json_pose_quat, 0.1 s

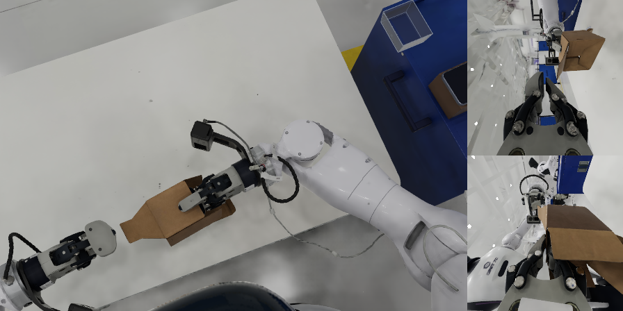R 384 -26 223, -7 100 4, 0 4 -100, 2. L 381 104 280, 9 -99 -7, -1 7 -100, 0. Camera 203 -40 1126, 25 -11 -96, -42 -91 0
{"right": {"position": [0.384, -0.026, 0.223], "rotation": [0.721, -0.692, -0.027, 0.026], "gripper": 0.002}, "left": {"position": [0.381, 0.104, 0.280], "rotation": [0.028, -0.032, 0.731, -0.681], "gripper": 0.000}}

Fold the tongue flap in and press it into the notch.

{"right": {"position": [0.384, -0.025, 0.223], "rotation": [0.721, -0.692, -0.027, 0.025], "gripper": 0.000}, "left": {"position": [0.380, 0.094, 0.295], "rotation": [0.027, -0.033, 0.731, -0.681]}}
